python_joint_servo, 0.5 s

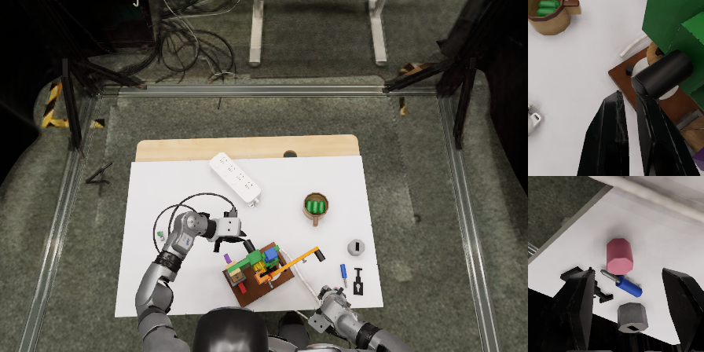R joints -2 -65 47 -24 -68 10 54, 155 -238 74, 27 -17 -95, 63 77 4, 48. L joints -55 36 -40 28 -11 9 -70, 308 19 167, -7 -76 -65, -99 10 -1, 9. Camera 65 -42 1196, 38 0 -92, -3 -100 -1
right.servo_j([-0.035, -1.132, 0.814, -0.426, -1.195, 0.176, 0.951])
right.gripper.move(0.048)
left.servo_j([-0.954, 0.620, -0.695, 0.490, -0.190, 0.150, -1.223])
left.gripper.move(0.009)

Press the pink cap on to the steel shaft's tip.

right.servo_j([-0.079, -1.078, 0.846, -0.327, -1.240, 0.161, 0.963])
right.gripper.move(0.049)
left.gripper.move(0.008)
